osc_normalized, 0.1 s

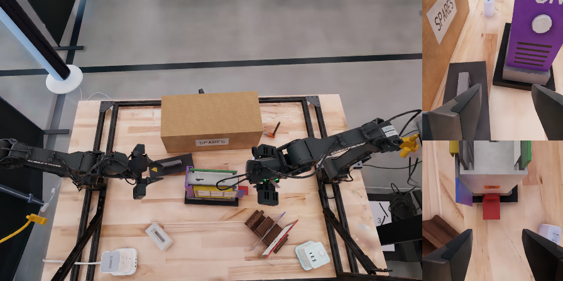R -52 -146 185, 5 33 -94, 100 -9 2, 43. L 2 192 125, 8 -85 -52, -99 -10 1, 43. Camera -291 9 1034, 41 -1 -91, -3 -100 -1

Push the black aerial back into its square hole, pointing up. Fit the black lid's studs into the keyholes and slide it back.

[0.023, -0.027, -0.014, 0.015, -0.004, -0.001, -0.10, 0.026, 0.011, -0.025, 0.011, 0.001, 0.016, -0.09]
